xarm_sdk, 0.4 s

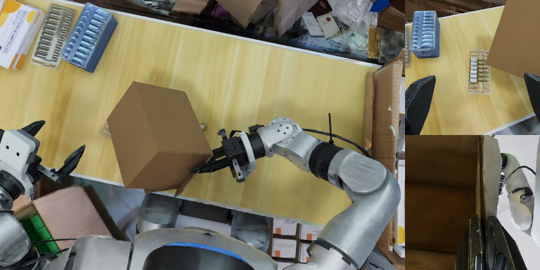R 154 38 181, -50 86 -4, -80 -44 40, 3. L 162 280 215, 76 -33 -57, -36 -93 6, 82. Camera 154 24 866, 9 1 -100, 18 -98 0
right.set_servo_cartesian([154.4, 37.9, 180.9, 96.0, 66.3, -144.4])
right.set_gripper_position(30)
left.set_servo_cartesian([162.4, 280.4, 214.6, 174.0, -55.2, -16.1])
left.set_gripper_position(850)

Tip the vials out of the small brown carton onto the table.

right.set_servo_cartesian([152.2, 38.4, 180.9, 96.2, 65.7, -144.1])
right.set_gripper_position(0)
left.set_servo_cartesian([162.5, 280.4, 214.7, 174.1, -55.2, -16.2])
